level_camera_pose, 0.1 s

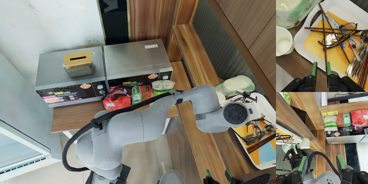R 288 711 86, 4 67 74, -100 4 2, 60. L 464 808 354, 45 83 34, 77 -17 -61, 18. Camera 1331, 0 85 52, 100 0 0
R572678272504567574400504502060 L616702339545583534577483439018

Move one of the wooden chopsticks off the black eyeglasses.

L619700337545582534578482440018
